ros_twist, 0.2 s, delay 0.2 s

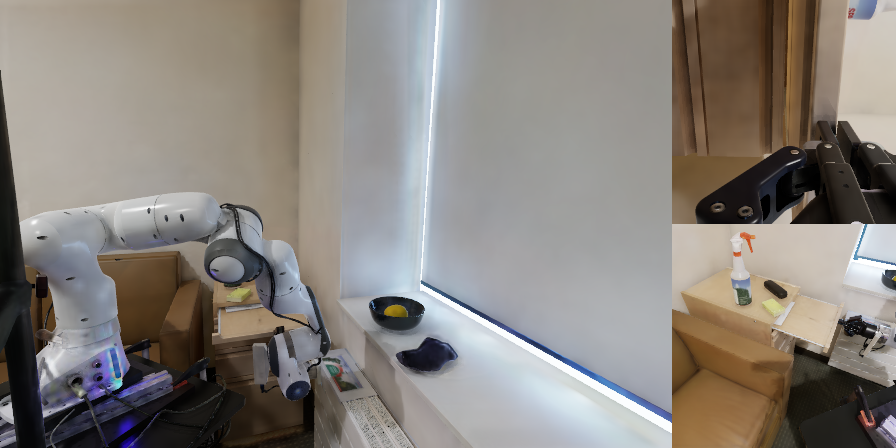R 561 -98 -37, 69 72 1, -1 -1 100, 11. Camera -382 -806 542, 89 44 -14, 45 -89 2

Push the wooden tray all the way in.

twist: {linear: {x: 0.075, y: 0.074, z: 0.001}, angular: {x: 0.00, y: 0.00, z: 0.00}}
gripper: {position: 0.011}
